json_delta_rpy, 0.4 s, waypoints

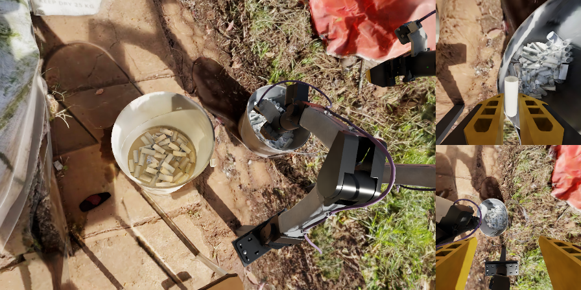R 276 -223 509, 47 0 -88, -1 -100 0, 93. L 298 -19 188, 15 -3 -99, 27 -96 7, 16. Camera 211 459 988, 13 -33 -93, -47 -85 24

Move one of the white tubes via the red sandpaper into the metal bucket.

{"right": {"position": {"x": -0.1, "y": 0.1, "z": 0.2}}, "left": {"position": {"x": 24.5, "y": -97.0, "z": -59.4}, "rotation": {"roll": -1.7, "pitch": 3.1, "yaw": -2.8}, "grip": 0.15}}
